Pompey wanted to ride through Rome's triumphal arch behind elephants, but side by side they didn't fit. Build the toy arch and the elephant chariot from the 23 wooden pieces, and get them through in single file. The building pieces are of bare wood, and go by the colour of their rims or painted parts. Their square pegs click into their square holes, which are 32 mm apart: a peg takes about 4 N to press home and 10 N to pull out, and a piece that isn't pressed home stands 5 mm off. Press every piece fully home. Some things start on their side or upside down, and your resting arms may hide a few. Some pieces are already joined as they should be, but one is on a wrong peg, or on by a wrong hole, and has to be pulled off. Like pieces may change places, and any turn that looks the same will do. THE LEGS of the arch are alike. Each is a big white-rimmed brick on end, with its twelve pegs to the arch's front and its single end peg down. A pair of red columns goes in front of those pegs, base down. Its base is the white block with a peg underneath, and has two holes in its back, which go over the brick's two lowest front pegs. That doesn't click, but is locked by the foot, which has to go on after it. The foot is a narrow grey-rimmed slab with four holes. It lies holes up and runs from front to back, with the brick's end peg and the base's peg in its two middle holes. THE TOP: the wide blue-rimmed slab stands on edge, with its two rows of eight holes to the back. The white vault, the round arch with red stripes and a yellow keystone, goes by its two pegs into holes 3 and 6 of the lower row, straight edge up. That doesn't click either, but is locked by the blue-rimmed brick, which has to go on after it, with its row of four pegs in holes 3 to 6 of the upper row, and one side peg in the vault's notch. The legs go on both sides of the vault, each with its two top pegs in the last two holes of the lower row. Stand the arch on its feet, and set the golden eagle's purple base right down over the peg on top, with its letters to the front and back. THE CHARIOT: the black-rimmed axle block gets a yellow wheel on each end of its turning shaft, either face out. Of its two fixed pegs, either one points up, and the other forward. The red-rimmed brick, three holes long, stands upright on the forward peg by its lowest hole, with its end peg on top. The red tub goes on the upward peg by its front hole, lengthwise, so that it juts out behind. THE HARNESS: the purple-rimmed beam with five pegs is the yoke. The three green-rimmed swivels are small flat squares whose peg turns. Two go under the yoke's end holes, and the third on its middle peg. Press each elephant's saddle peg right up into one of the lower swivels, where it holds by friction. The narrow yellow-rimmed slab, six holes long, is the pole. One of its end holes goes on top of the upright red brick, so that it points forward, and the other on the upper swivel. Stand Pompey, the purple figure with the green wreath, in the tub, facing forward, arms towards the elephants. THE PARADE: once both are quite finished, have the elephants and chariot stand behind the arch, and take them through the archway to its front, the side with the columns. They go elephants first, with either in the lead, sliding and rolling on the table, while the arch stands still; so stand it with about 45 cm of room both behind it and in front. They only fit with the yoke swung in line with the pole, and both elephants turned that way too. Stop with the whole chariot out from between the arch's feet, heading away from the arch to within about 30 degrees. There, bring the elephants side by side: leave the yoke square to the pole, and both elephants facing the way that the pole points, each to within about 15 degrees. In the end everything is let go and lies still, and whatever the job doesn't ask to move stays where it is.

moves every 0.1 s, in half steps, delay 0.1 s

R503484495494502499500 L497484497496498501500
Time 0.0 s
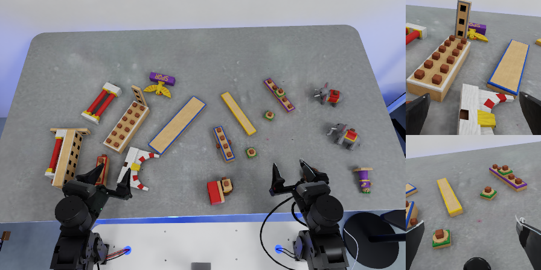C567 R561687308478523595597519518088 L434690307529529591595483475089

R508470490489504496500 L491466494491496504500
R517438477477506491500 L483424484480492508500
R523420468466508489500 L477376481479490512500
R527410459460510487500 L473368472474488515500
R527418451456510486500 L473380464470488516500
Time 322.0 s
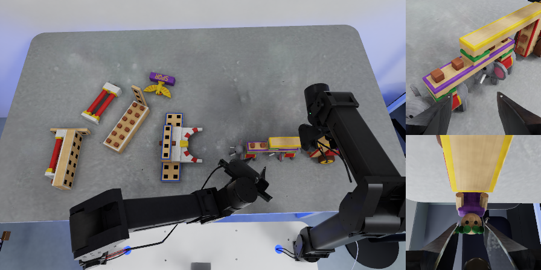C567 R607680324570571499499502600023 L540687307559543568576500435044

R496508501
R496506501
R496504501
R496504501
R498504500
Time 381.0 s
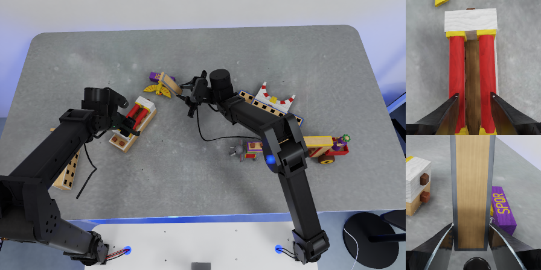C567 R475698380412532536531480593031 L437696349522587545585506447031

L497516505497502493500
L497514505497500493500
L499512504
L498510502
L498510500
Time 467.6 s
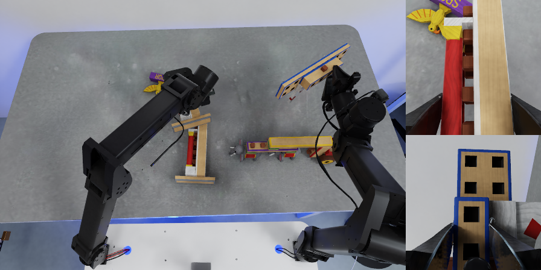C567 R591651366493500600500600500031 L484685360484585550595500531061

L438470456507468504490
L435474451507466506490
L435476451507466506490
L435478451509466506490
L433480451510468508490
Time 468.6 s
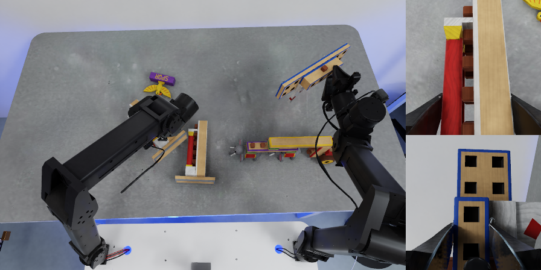C567 R591651366493500600500600500031 L459685335461584537571502570061

L449494469512480513490
L444508464514478513490
L440512456514478513490
L451502471514484511490
L462502486514488511490
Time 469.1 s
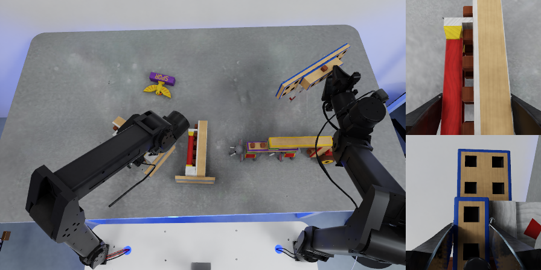C567 R591651366493500600500600500031 L449690325452582532559503581061

L467506491512492511490
L470508489510494510490
L473502492510494510490
L477496495510496510490
L476494497510496510490
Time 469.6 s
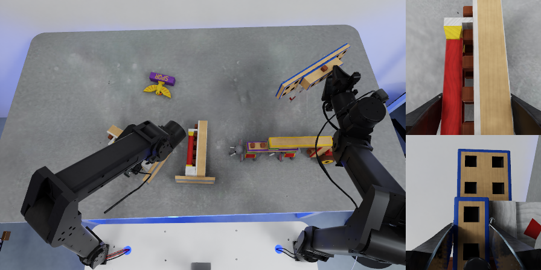C567 R591651366493500600500600500031 L445695321449580531554502584061

L476494497510498510490
L478492497510498510490
L478492499510498510490
L478490499508498510490
L480486500508498510490
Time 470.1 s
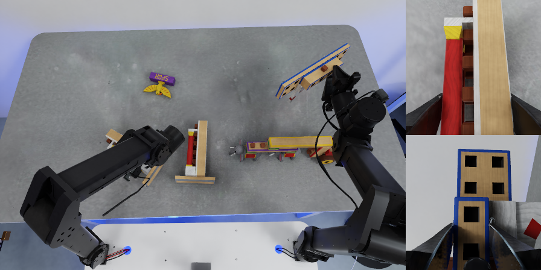C567 R591651366493500600500600500031 L444699319448580531552501585061

L481482502508500510490
L483480503508500510490
L483480503508500512490
L483480503506500511490
L483480503506500511490
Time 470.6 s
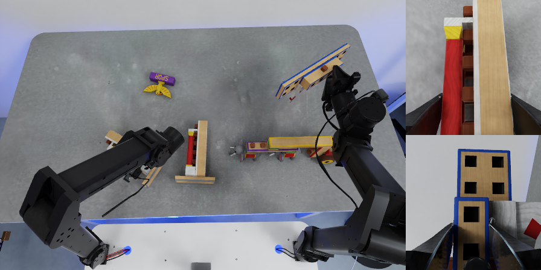C567 R591651366493500600500600500031 L443699319448579531551500586061

L485484503504500509490
L491488502503500505490
L496494501
hold
hold
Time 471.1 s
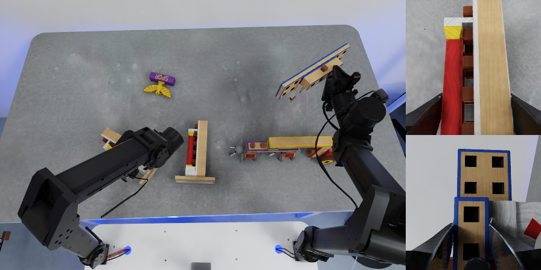C567 R591651366493500600500600500031 L442697319445576533552500586061

hold
L500512500
L502520500500500498490
L502526500
L502522500
L502520500
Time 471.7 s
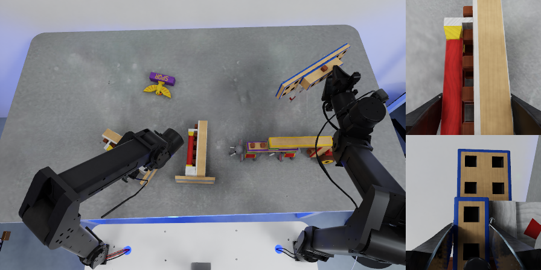C567 R591651366493500600500600500031 L442699320445576534552499586061

L502520498
L500522498
L500520498
L500518498
L500520498
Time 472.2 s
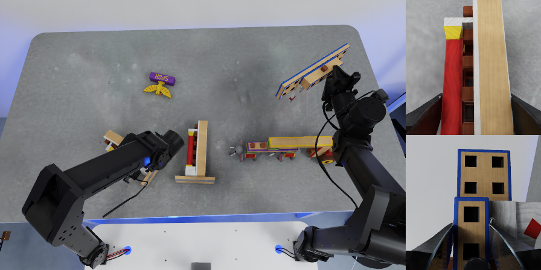C567 R591651366493500600500600500031 L442702320445576534552499586061

L500516498
L500510498
L500508498
L500508498
L500508498
L500508498
L500508498
L502508498
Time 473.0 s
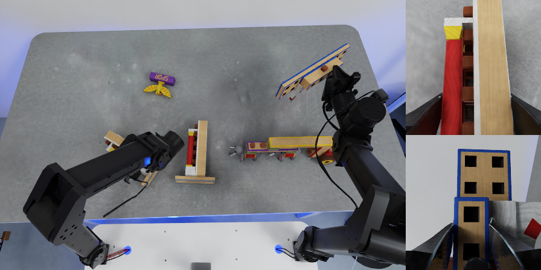C567 R591651366493500600500600500031 L442703320445576534552499586061

L502506498
L503506497
L503506497
L503506497
L503506497
L501504496
L501504496
L501504496
L501504496
L503504497
L503504497499500496523
L501504496499500496523
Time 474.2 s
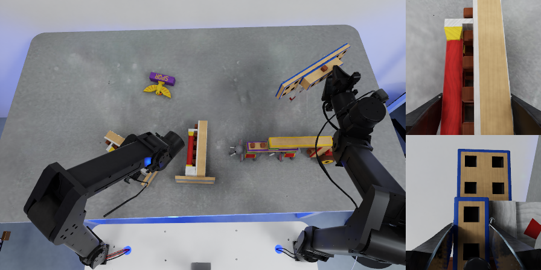C567 R591651366493500600500600500031 L442703320445576535552499585062

L501502496498500498519
L499492504
L499492504
L499492504
L499492504
L504488501
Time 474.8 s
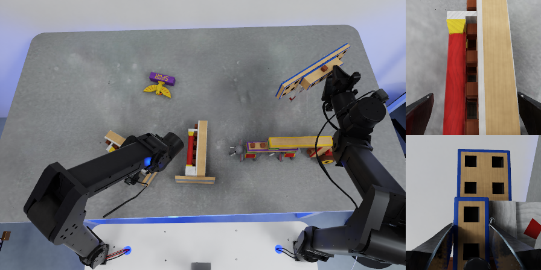C567 R591651366493500600500600500031 L442705319446577533552499586082

L511482496
L534460487496502499500
L556442479492506498500
L562456487480514496500
L557480494469522493500
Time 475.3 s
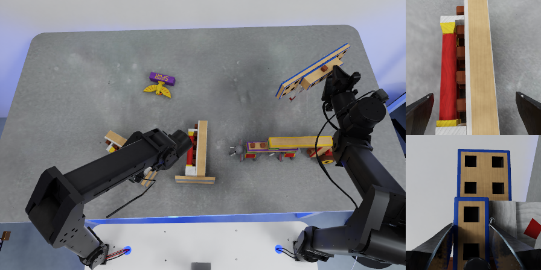C567 R591651366493500600500600500031 L450696318448578535555500583082

L554496503465528492500
L558498506465530492500
L558498508467532491500
L556498506467534491500
L556498506468536489500
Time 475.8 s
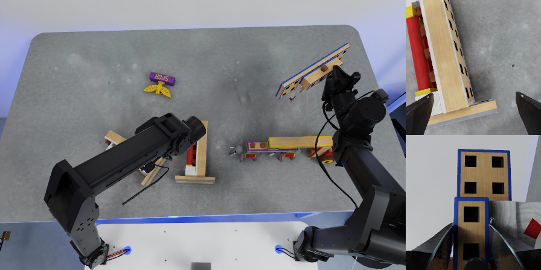C567 R591651366493500600500600500031 L463692321460588525572514568082

L556500506470536487500
L554498507472536486500
L554496507474536486500
L554498505474538486500
L554498505477538485500
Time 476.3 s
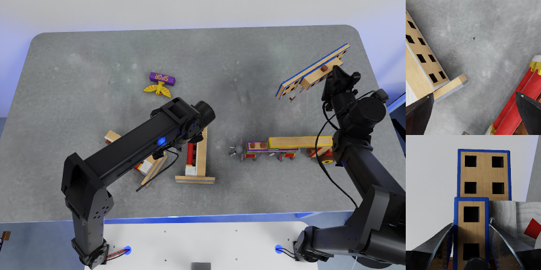C567 R591651366493500600500600500031 L476690324475595516589517542082

L552498505477540483500
L552498505479540483500
L549500502481538484500
L543502501485532485500
L537502500488526487500
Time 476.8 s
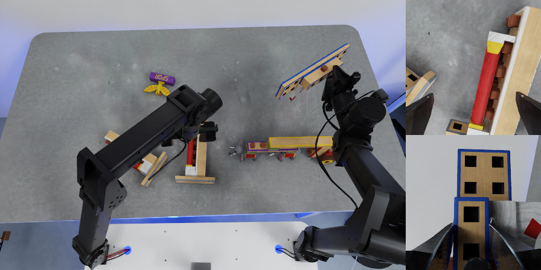C567 R591651366493500600500600500031 L487689325490599506599510512082

L528510502492520490500
L522516501494516491500
L520518500494512491500
L520518502494510491500
L518520502493510492500
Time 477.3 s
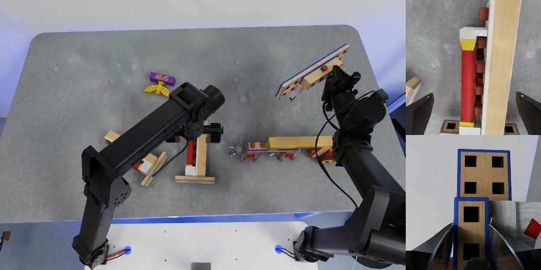C567 R591651366493500600500600500031 L492690325496600502600504499082

L518520502495510493500
L518516502497508493500
L514512501497504495500
L508510500
L506508499
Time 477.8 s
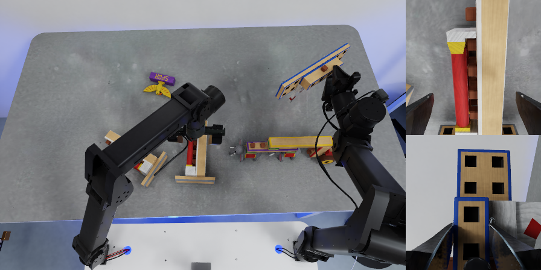C567 R591651366493500600500600500031 L493692326499600500600501493082

L508506500
L508506502
L506506501
L504502501
hold
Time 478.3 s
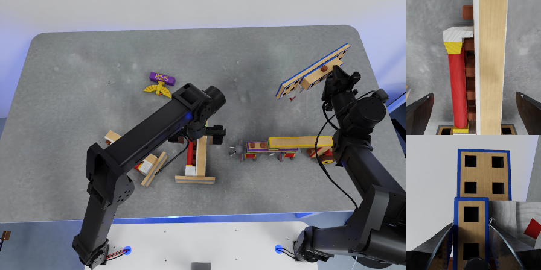C567 R591651366493500600500600500031 L494693325500600499600500493082

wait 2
L500508500
L500516498
L501530496
L499532496500498500500
L501528496
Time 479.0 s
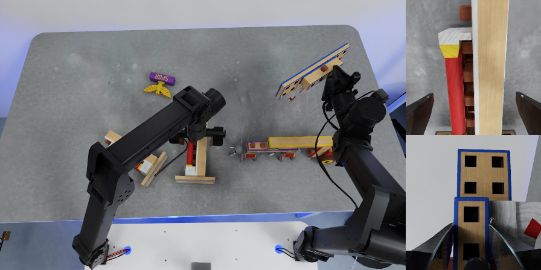C567 R591651366493500600500600500031 L494697325500600499600500493082

L500514498
L500510498
L498512498
L498514498
L498514498
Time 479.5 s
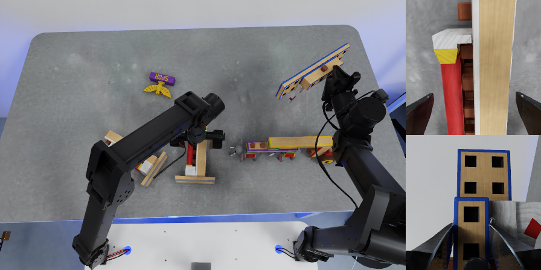C567 R591651366493500600500600500031 L494701325500600499600500493082

L498514498
L498512498
L498506500
L498504498
L497502497
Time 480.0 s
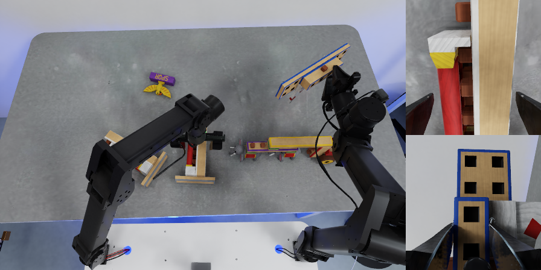C567 R591651366493500600500600500031 L494703326501600500600499493082

L497502497
L497502495
L497502495
hold
hold
hold
